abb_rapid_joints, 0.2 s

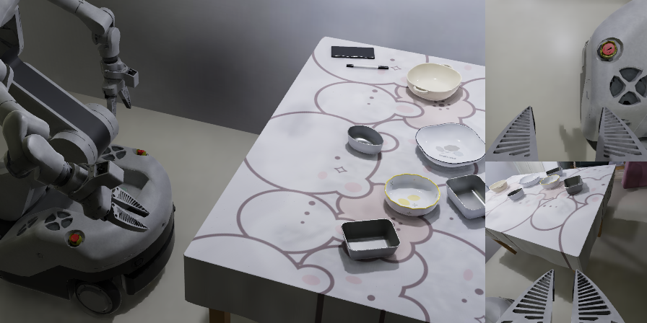R joints -15 -63 -13 -48 15 -36 76, 578 -554 106, 52 41 -75, 39 -89 -22, 35. L joints 104 10 -11 -113 -3 57 -12, 21 343 -298, 5 0 -100, 0 -100 0, 119. Base. Camera 1257 -1739 1330, -27 74 -61, 94 34 0
T_ROB_R: MoveAbsJ [-14.9,-63.2,-12.5,-48.3,14.8,-36.2,76.3], vmax, fine, tool0;
T_ROB_R: g_MoveTo 34.6;
T_ROB_L: MoveAbsJ [104.3,9.8,-11.4,-113.0,-3.2,56.9,-11.9], vmax, fine, tool0;
T_ROB_L: g_MoveTo 119.2;
Set_base [0.0,0.0,0.0];

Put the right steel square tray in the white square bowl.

T_ROB_R: g_MoveTo 35.5;
Set_base [9.9,1.3,0.1];
